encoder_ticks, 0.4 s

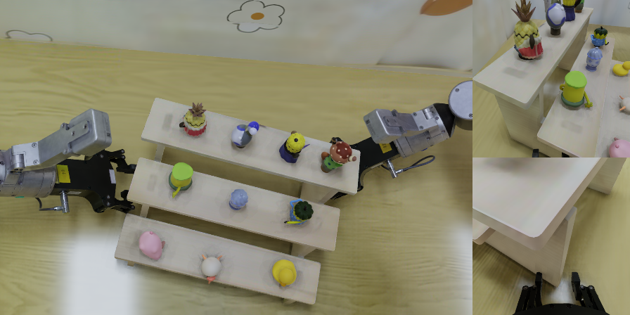R joints 74 26 -129 -38 76 -36 70, 441 -99 33, -24 78 -57, 96 29 0, 40. L joints -48 57 74 -73 -41 -8 -55, 425 193 63, 14 -81 -57, -99 -17 0, 31. Camera 147 207 864, 36 -19 -91, -6 -98 18
2887,2342,585,1619,2916,1642,2840,40,1502,2697,2885,1215,1577,1954,1418,31

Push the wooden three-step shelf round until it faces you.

2886,2342,591,1615,2928,1660,2815,40,1515,2715,2886,1180,1572,1955,1429,32
